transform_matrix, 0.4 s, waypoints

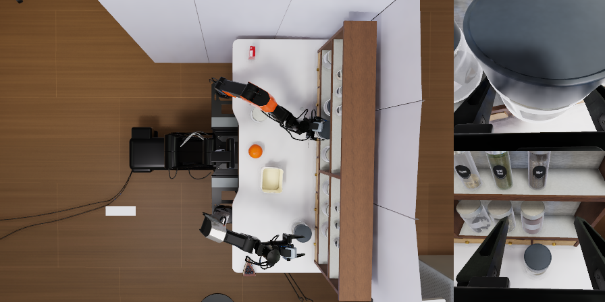R 351 -383 357, 96 2 -27, 2 -100 0, 68. L 489 115 128, 92 -15 -35, -16 -99 1, 84. Camera 10 55 2001, 1 -3 -100, 100 2 1
right matrix: 0.274 0.019 0.961 0.351 0.010 -1.000 0.017 -0.383 0.962 0.005 -0.275 0.357; gripper: 0.068
left matrix: 0.351 -0.161 0.922 0.489 -0.048 -0.987 -0.154 0.115 0.935 0.010 -0.354 0.128; gripper: 0.084

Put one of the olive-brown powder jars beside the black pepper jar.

right matrix: 0.274 0.019 0.961 0.351 0.010 -1.000 0.017 -0.382 0.962 0.005 -0.274 0.357; gripper: 0.069
left matrix: 0.354 -0.159 0.922 0.515 -0.056 -0.987 -0.149 0.113 0.934 0.001 -0.358 0.118; gripper: 0.071
